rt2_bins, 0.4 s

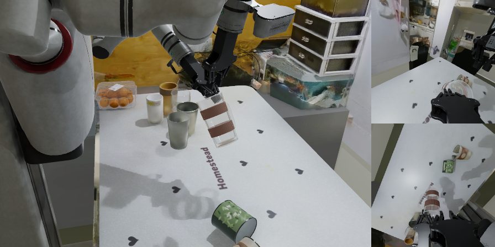R 346 -84 332, -12 23 -97, -85 -53 -2, 20. L 380 0 247, 45 -68 -58, -74 -64 18, 5. Camera 122 -790 634, 19 85 -49, 98 -21 0

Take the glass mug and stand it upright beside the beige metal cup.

0 128 127 128 128 128 128 164 128 128 128 128 128 128 255
